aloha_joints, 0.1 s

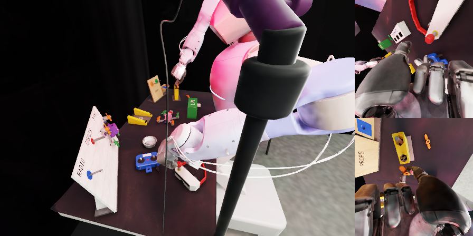R joints 150 -14 -106 112 -100 -37 -1, 401 -320 151, 22 -37 -90, -66 -74 14, 14, tips -47 -78 196, -45 -99 196, -28 -75 101, -8 -76 93, 11 -84 84. L joints 68 -97 -1 106 -80 15 8, 306 370 108, -24 -44 -87, 92 19 -35, 56, tips -54 63 198, -53 130 197, -28 79 96, -7 80 91, 13 87 82. Camera 236 816 597, 12 -82 -55, -99 -15 0
[1.190, -1.699, -0.019, 1.848, -1.397, 0.257, 0.146, 0.57, -0.054, 0.063, 0.198, -0.053, 0.130, 0.197, -0.028, 0.079, 0.096, -0.007, 0.080, 0.091, 0.013, 0.087, 0.082, 2.615, -0.239, -1.847, 1.951, -1.749, -0.640, -0.020, 0.15, -0.047, -0.078, 0.196, -0.045, -0.099, 0.196, -0.028, -0.075, 0.101, -0.008, -0.076, 0.093, 0.011, -0.084, 0.084]

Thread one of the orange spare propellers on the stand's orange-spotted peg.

[1.191, -1.719, -0.015, 1.887, -1.396, 0.269, 0.078, 0.60, -0.054, 0.063, 0.198, -0.052, 0.130, 0.197, -0.028, 0.079, 0.096, -0.007, 0.080, 0.091, 0.013, 0.087, 0.082, 2.595, -0.189, -1.846, 1.930, -1.777, -0.651, -0.049, 0.06, -0.047, -0.078, 0.196, -0.045, -0.099, 0.196, -0.028, -0.074, 0.101, -0.008, -0.076, 0.093, 0.011, -0.084, 0.084]
